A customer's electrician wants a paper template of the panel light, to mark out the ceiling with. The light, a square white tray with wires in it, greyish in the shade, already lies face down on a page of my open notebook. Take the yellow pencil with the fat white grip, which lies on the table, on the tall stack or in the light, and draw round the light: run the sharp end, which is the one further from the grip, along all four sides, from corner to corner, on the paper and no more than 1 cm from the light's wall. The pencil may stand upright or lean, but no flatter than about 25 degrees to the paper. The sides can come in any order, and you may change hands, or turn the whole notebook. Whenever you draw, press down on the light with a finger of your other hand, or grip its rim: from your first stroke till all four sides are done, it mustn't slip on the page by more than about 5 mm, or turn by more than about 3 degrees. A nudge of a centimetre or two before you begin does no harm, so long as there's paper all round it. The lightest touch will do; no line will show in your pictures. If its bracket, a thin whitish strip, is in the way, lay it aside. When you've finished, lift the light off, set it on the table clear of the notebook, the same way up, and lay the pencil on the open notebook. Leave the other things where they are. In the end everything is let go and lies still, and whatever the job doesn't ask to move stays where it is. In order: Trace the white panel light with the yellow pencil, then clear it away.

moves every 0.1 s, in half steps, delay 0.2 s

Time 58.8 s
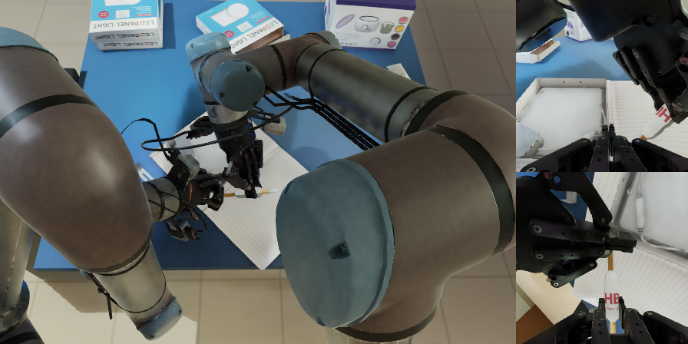C562 R504698343528582451546534582020 L486707357556563554570500428003

R529478495 L499506498
R534476498 L499506498
R538476500 L499506498
R540476502 L499506498
R538476500 L499506498
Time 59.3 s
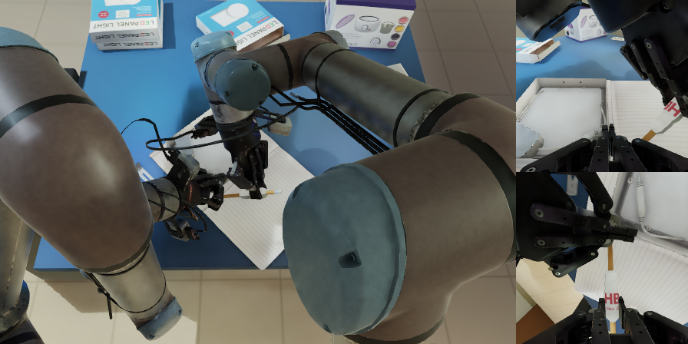C562 R507696342528582450547534582020 L486707357556563554570500428003

R536478500 L499506498
R535474503 L499506498
R535472506 L499506498
R535468508 L499506498
R534466511 L499506498
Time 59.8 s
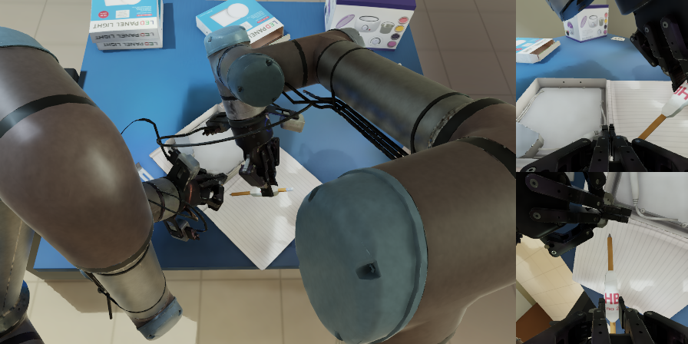C562 R512693342528582450547534582020 L486707357556563554570500428003

R534464511 L499506498
R536462513 L499506498
R530466512 L499506498
R520476510 L499506498
R513484507 L499506498
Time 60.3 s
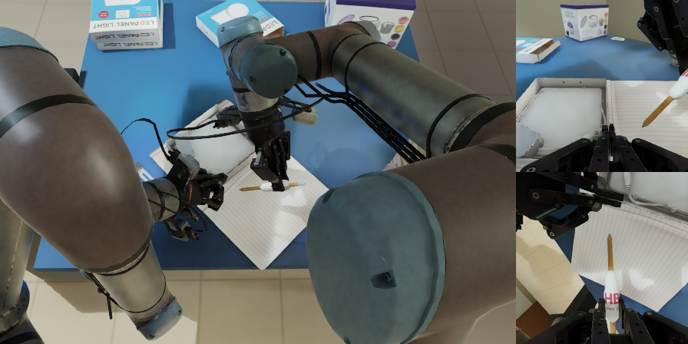C562 R518689343528582450547534582020 L486707357556563554570500428003

R507490505 L499506498
R502492503 L499506498
R501494504 L499506498
R500494503 L499506498
R500496503 L499506498
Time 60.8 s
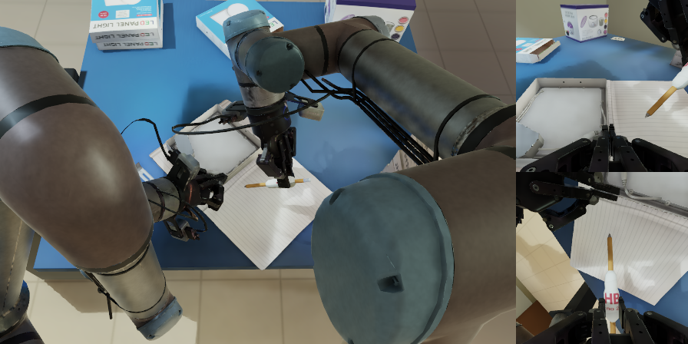C562 R520687343528582450547534582020 L486707357556563554570500428003

L499506498
L499506498
L499506498
L499506498
L499506498
L499506498
R498504504500498503490 L496498501
R495508507502496506490 L495490504
R491512512503494508490 L493482513
R488516514506492511490 L489476521
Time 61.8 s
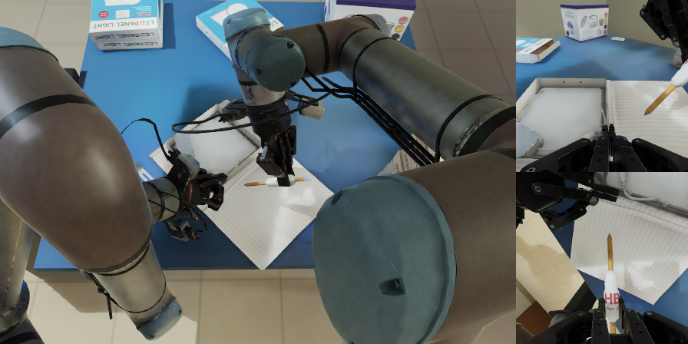C562 R520686344528582451546533582020 L486707357556563554570500428003

R489514511505494509490 L490474523
R487516513506492511490 L489476529
R486516514506492511490 L489478534
R485516517506492513490 L485480540
R484518518506492513490 L485480542
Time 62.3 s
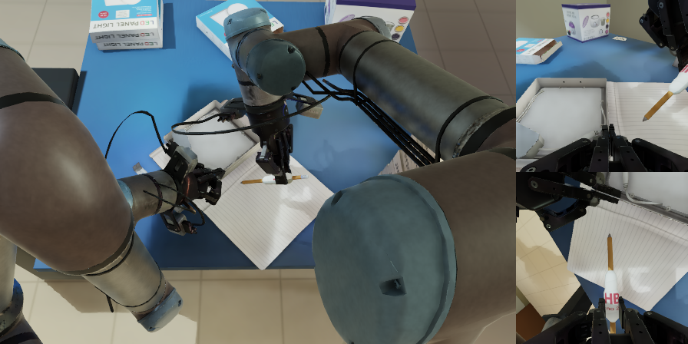C562 R518688346526585454542533584020 L485705359555564553570500428003

R486514514506494511490 L487484536
R485516517506494511490 L486486537
R482516516507492512490 L485486540
R480518520507492512490 L485488542
R479520522508492514490 L485488545
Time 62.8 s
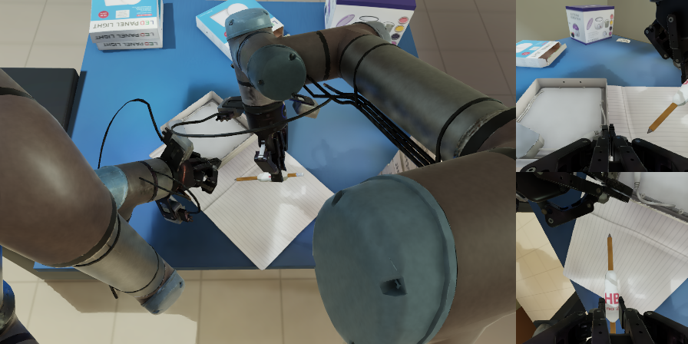C562 R516690349522588457537533587020 L483703365555564553570500428003

R479520522508492514490 L483488546
R477522523508492514490 L482488548
R479520519508492514490 L483488544
R478520520508492514490 L482488545
R478522520510492513490 L482490545
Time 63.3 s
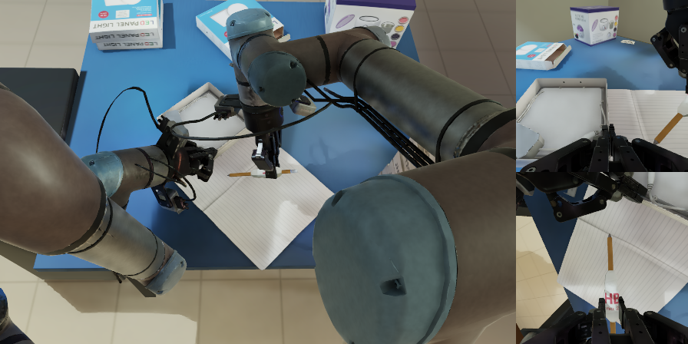C562 R513692352518591462531531590020 L480702371555564553570500428003

R477522523510492513490 L483490546
R476522524511492514490 L483492546
R474524525511492514490 L482494548
R473524524510492515490 L482496548
R475522523508494514490 L482496545
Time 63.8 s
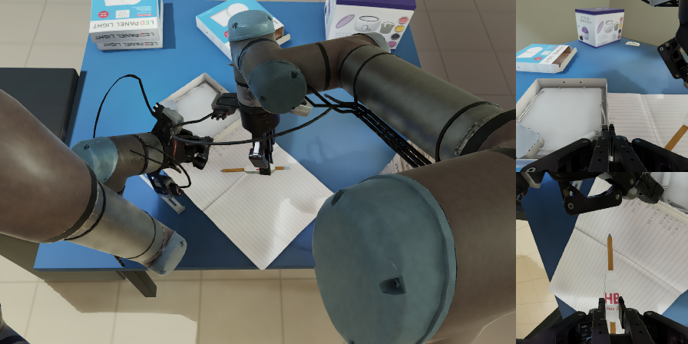C562 R510695356513594468525528593020 L478701378555564554570500428003

R475522523510494513490 L482496545
R476522524510494513490 L482496545
R476524524511494514490 L483498546
R474524525511492514490 L482498548
R474524525511492514490 L482498548
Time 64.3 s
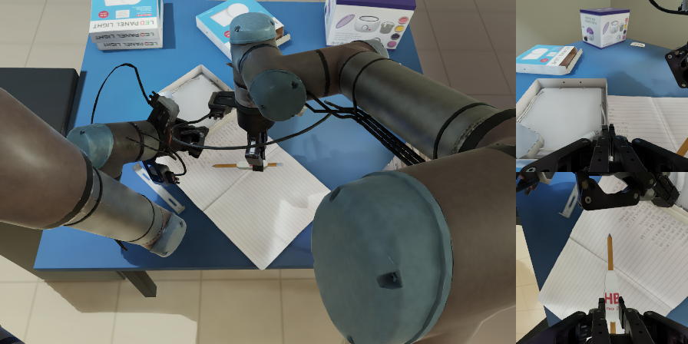C562 R506698360507596474520524595020 L475700384555564554570500428003

R474524525511492514490 L482498548
R476522521510494513490 L483498544
R476522521510494513490 L483500544
R476522521510494513490 L483500544
R475522523510492513490 L482502545
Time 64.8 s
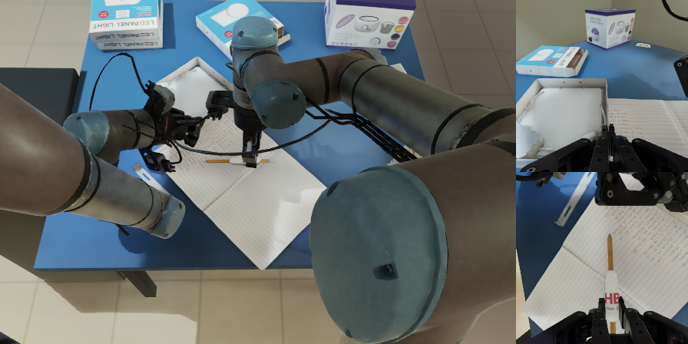C562 R502701364501598480514519597020 L472701391555564554570500428003

R474522525513492513490 L480502546
R474524525513492513490 L482502548
R474524525513492513490 L482502548
R476522521511494511490 L483502544
R478520520510494510490 L484504541
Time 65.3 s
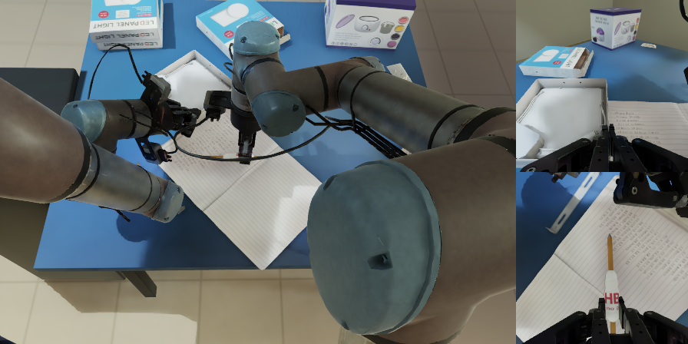C562 R498703368495599487510514599020 L470701398555564554570500428003

R479520519509494511490 L484504538
R481520518507494509490 L486506537
R482518516507494509490 L486506534
R484518515509494508490 L488506533
R486516514508494507490 L488506530
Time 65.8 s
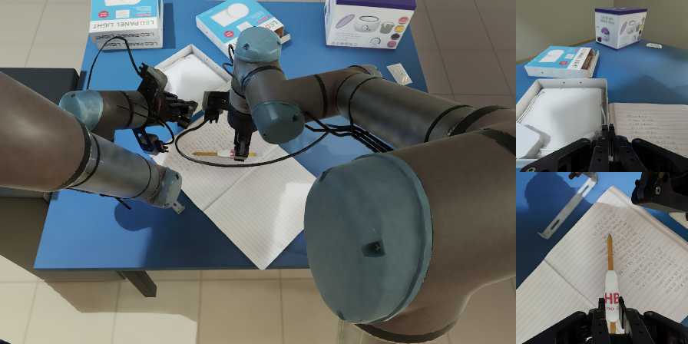C562 R495706371490599492506508599020 L467702404555564553570500428003

R487516513508494507490 L490506526
R487514510505496506490 L490508523
R487514510505496506490 L492508519
R489512509504496505490 L494508518
R491512507504496505490 L492506516
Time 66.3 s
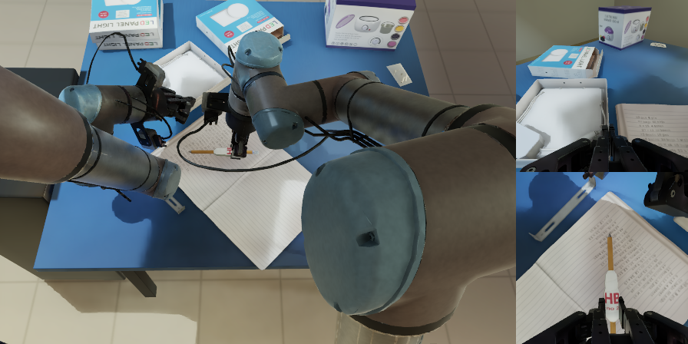C562 R493708374486599496503504600020 L466704408555564553570500428003

R492510506 L494506515
R494510505502498503490 L494506512
R495510504 L497506510
R494510502502498503490 L498506507
R494510502 L498506507
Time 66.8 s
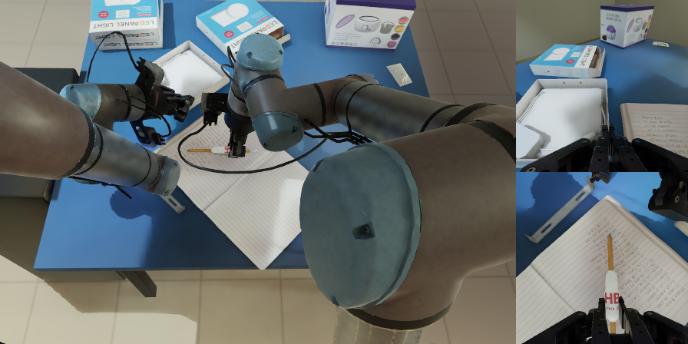C562 R491709375484599498501502600020 L465705410555564553570500428003

R494508502 L499506506
R496508501502498503490 L499504506
R496508501 L498504504
R496508501 L498502504
R497508500 L498502504
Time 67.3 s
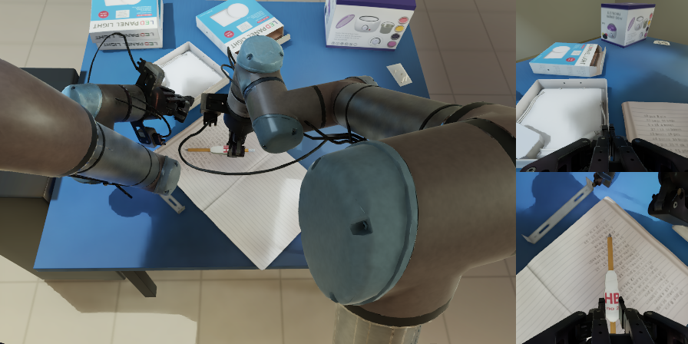C562 R491709376483599500500501600020 L465707411555564553570500428003

R499510498 L498504504
R499510498 L500504503
R500512497 L498506501
R500510497 L498504501
R500512497 L498504501
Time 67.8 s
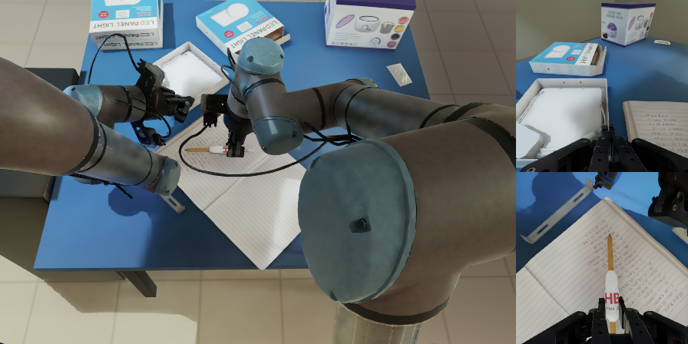C562 R490710376482598500500500600020 L465708411555564553570500428003

R500512497 L498504501
R500512497 L498504501
R500510497
R500508497
R500506497
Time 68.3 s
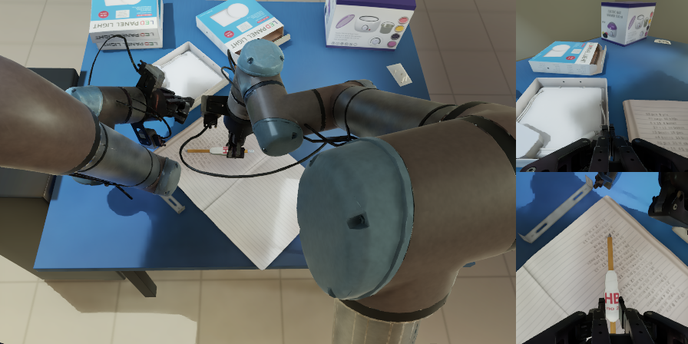C562 R490711376482598500500500600020 L465708411555564554570500428003

R500506497
R499506498
R499504498
hold
hold
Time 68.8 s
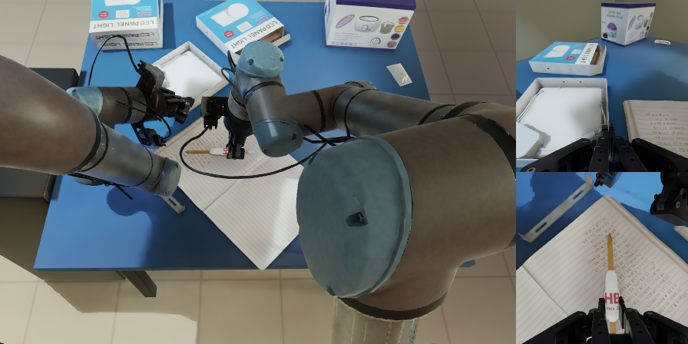C562 R490712376482598500500500600020 L465708411555564554570500428003

R500502500500500500527 L500502500498500501523
R500502500500500500527 L500502500498500501523
R500502500500500500527 L500502500498500501523
R502502499500500500527 L500502500498500501523
R502500499500500500521 L500498500500500500510
R500498500500500500505
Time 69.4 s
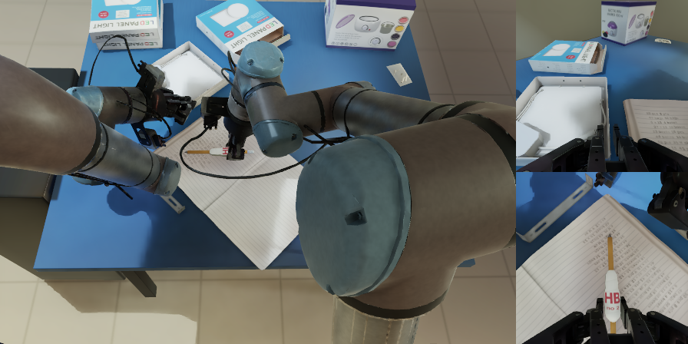C562 R490712376482598500500500600033 L465709411555564553570500428021

hold
hold
hold
hold
hold
hold
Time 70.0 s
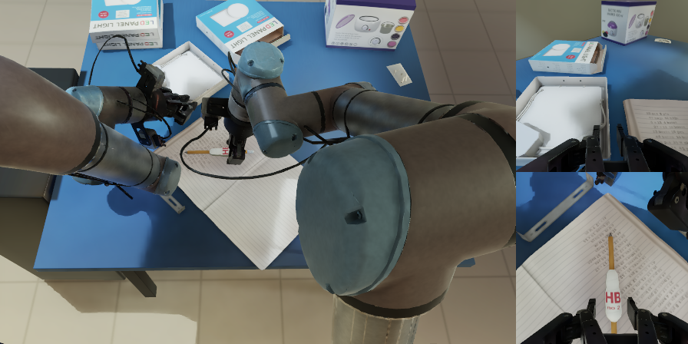C562 R490712376482598500500500600046 L465709411555564553570500428026

hold
R500490500 L499490498
R500480500 L495478497
R500472500 L493468495
R500474500 L493472495
R500472500 L490468490
R500468500 L486466488
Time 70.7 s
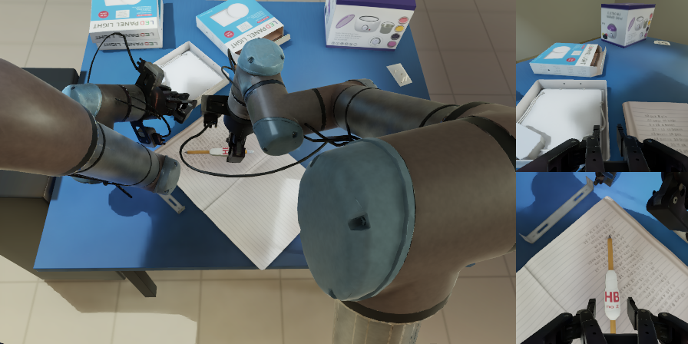C562 R490710376482598500500500600046 L464706411555564553570500428026

R500464500 L483464485
R500462500 L482462484
R500460500 L482460484
R502460499 L481460482
R502462499 L482462484
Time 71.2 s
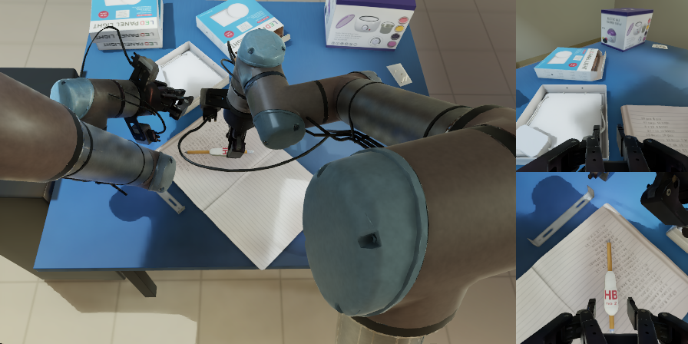C562 R490705376482598500500500600046 L463701409555564553570500428026

R502462499 L481462482
R500462500 L481464482
R500462500 L480462480
R500470500 L483470485
R500480500 L487480490
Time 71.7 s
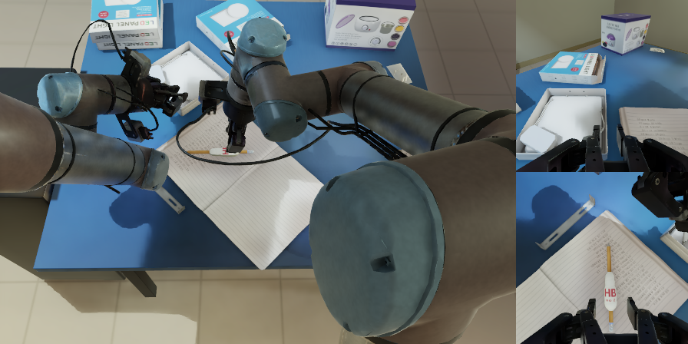C562 R490699376482598500500500600046 L460694407555564554570500428026

R500488500 L492490493
R500494500 L495496497
L496500498
hold
hold
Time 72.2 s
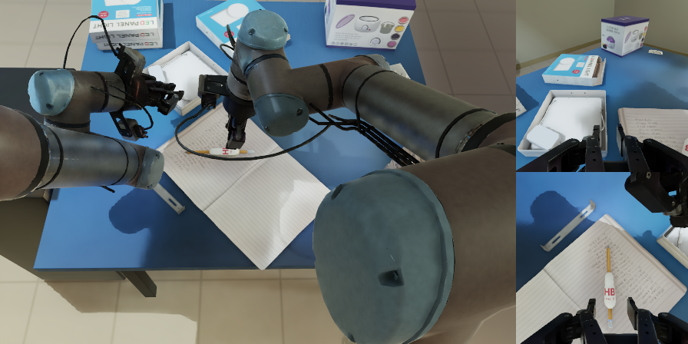C562 R490696376482598500500500600046 L459691405555564553570500428026

hold
hold
hold
hold
hold
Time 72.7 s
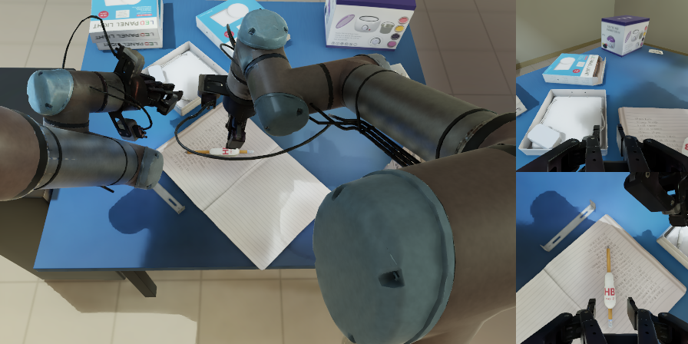C562 R490695376482598500500500600046 L458691405555564553570500428026

hold
hold
hold
hold
hold
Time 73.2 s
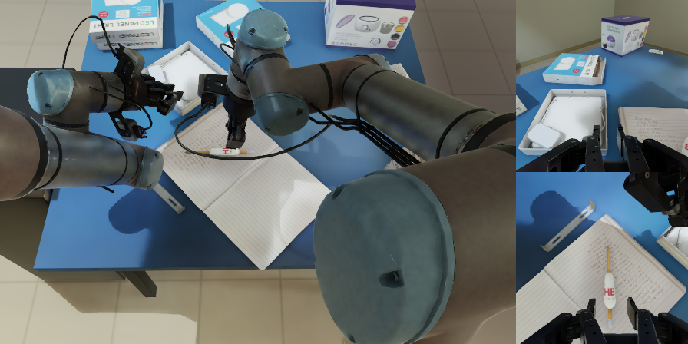C562 R490695376482598500500500600046 L458691405555564553570500428026

hold
hold
hold
hold
hold
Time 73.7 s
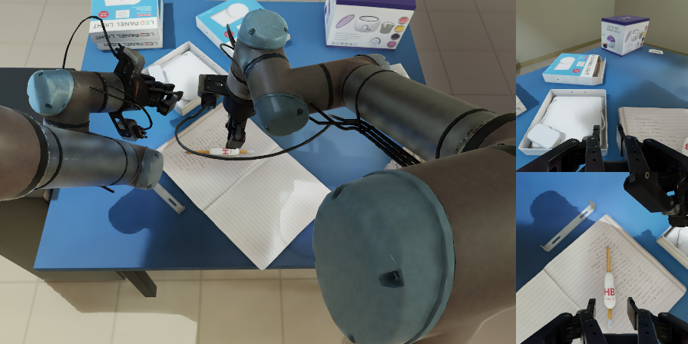C562 R490695376482598500500500600046 L458692405555564553570500428026

done
